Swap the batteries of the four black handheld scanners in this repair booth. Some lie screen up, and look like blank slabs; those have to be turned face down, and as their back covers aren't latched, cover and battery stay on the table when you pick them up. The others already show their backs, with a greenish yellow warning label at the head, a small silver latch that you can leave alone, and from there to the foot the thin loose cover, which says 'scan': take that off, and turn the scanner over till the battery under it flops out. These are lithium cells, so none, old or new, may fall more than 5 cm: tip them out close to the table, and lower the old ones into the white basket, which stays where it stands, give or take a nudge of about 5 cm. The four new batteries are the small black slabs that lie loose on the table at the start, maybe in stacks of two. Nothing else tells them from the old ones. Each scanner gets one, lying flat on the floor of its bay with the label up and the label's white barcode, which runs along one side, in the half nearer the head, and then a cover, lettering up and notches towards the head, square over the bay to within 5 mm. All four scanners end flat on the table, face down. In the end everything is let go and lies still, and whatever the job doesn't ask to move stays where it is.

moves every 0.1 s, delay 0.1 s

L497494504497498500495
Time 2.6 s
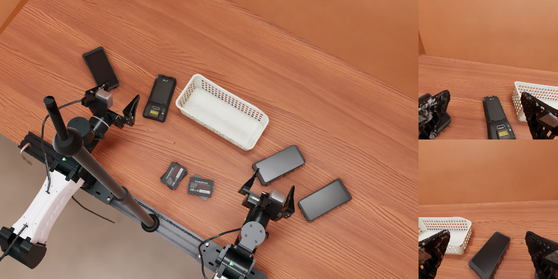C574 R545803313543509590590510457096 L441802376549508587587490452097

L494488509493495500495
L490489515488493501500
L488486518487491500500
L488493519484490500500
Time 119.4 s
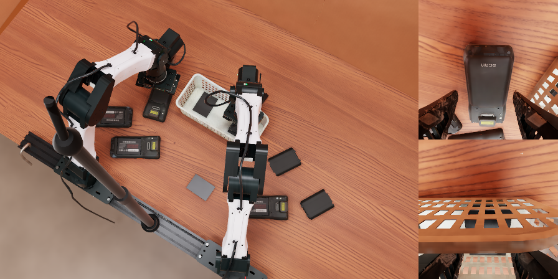C574 R525843363499600500584501446051 L462841391499600499596500473076

R498502499
hold
hold
hold
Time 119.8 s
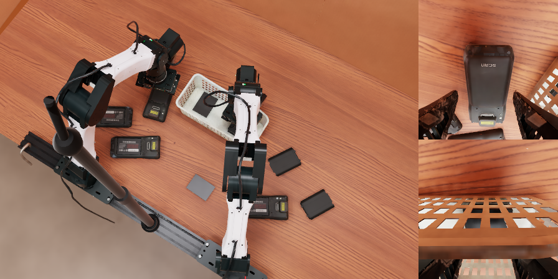C574 R525844363499600500585501447051 L462841391499600499596500473076

hold
R500500500500500500514
R500500500500500500507
hold
hold
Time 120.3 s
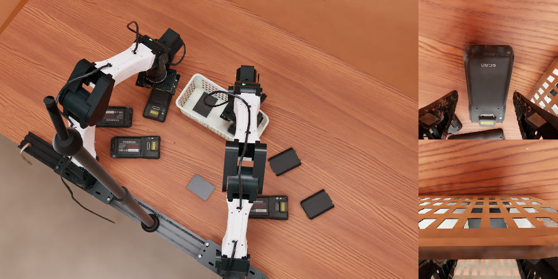C574 R525844363499600500585501447060 L462841391499600499596500473076

hold
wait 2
L500503501
L501506502
L501508501
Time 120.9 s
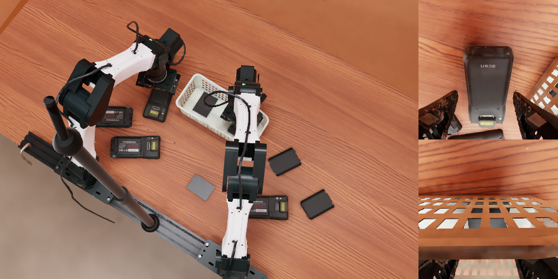C574 R525844363499600500585501447059 L462841392500600500596500473076

L500507500
L500507499
L500508499
L500507498
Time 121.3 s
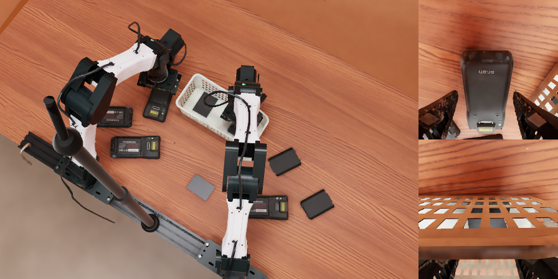C574 R525844363499600500585501447059 L463843393500600500596500473076

L498505497
L498503496
L498503497
L498502497
L498503497
L498502497
L498502497
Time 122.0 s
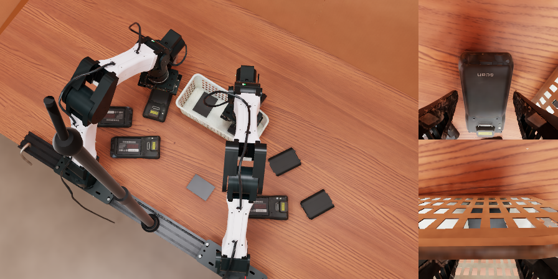C574 R525844363499600500585501447059 L463844393500600500596500473076

L499501498
hold
hold
hold
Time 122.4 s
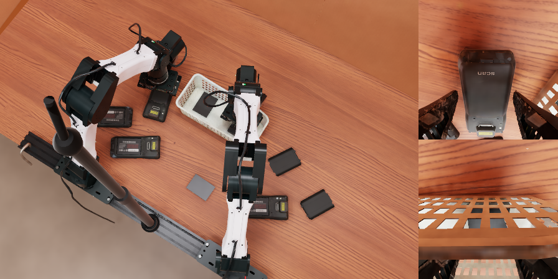C574 R525844363499600500585501447059 L462844392499600499596500473076

L500500500500500500477
L500500500500500500477
L500500500500500500489
L500500500500500500493
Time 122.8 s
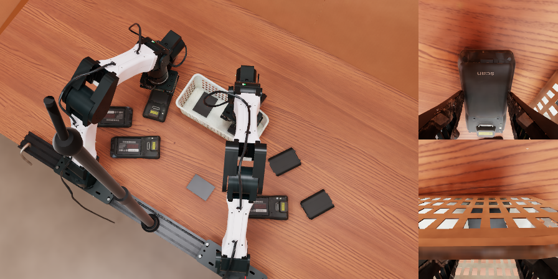C574 R525844363499600500585501447059 L462844392499600499596500473059

L500500500500500500493
L500500500500500500493
R501480507504500500500 L503479506504502497504
R501459514509500499500 L506458511508503495500
R501448515509500499500 L497460504507511496490
R501439515511500499500 L489464498506518496490
R501438513511500499500 L483473494505524497504
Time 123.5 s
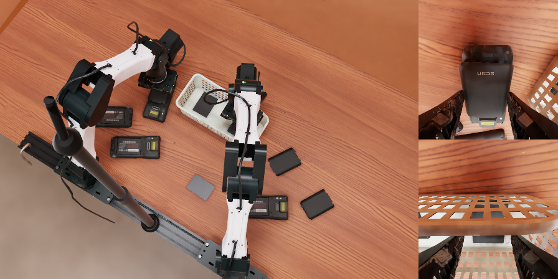C574 R525840363499600500585501447059 L462839391501600501595500469059

R501442510510500499500 L477482488502527500500
R501446508508500499500 L475486490502528500500
R501449506507500499500 L476486492503529500500
R501454507508500499500 L476488492504529500500
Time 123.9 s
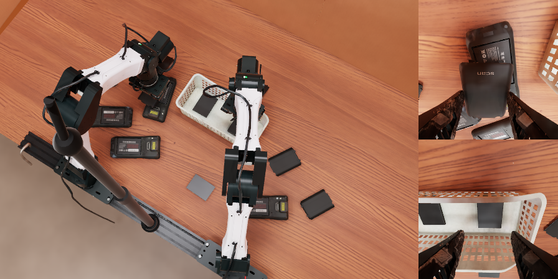C574 R525829364499600502585502447059 L455836387500600501585500447059

R501459507508500499500 L477489492504529499500
R501463506508500499500 L476490492503529499500
R501464505507500499500 L477491494504530499500
R501481500502500500500 L478491494504530499500
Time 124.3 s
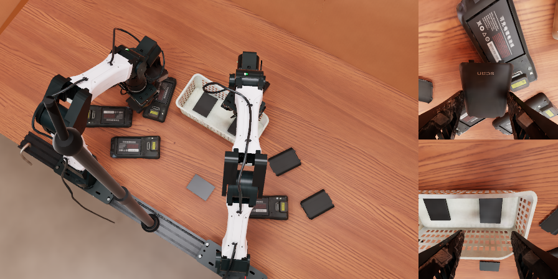C574 R525824364499600502585502447059 L447836382499600499567500426059

R501498496497500500500 L477492493504530499500
R501500497 L477492493504530499500
L476492492504530499500
R501497501 L476494492504530499500
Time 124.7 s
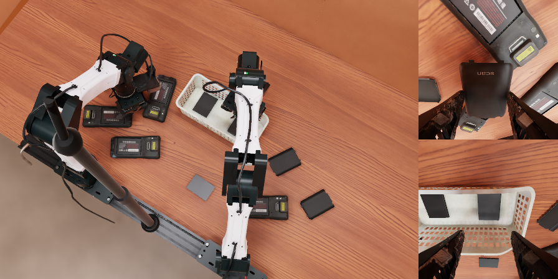C574 R524824363499600500585501447059 L440836377499600499545499411059

R501495501 L476496492504530499500
R501495501 L478498493504529499500
R501495503 L479499494504527499500
R501496502 L482499496504523499500
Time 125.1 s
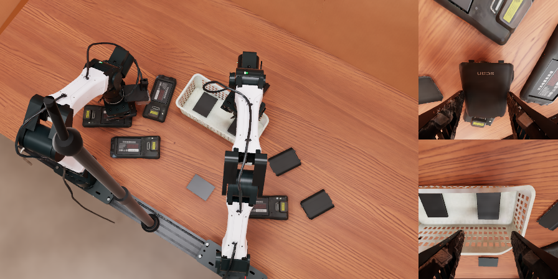C574 R524824363499600499585500447059 L432837373499600499520499402059

R501497501 L484499497504520500500
L489500499504516500490
L491500500504512499490
L494502501502508500504
